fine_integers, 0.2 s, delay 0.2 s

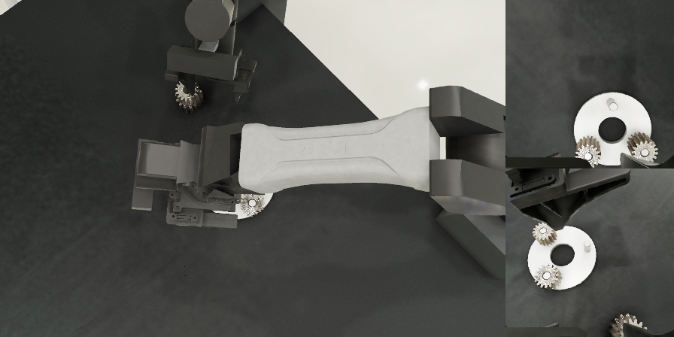R 214 -156 89, 54 41 -74, 60 -80 0, 74. L 318 -12 102, 16 -16 -97, -72 -70 0, 68. Camera 362 95 846, -13 -14 -98, -73 68 0
21432,-15567,8920,-25909,-8592,-10104,7389,31767,-1193,10201,27984,-11869,3183,6818

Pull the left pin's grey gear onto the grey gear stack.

21260,-11078,8902,-24932,-9512,-10500,7386,32014,-1094,7830,24929,-17438,1933,6804
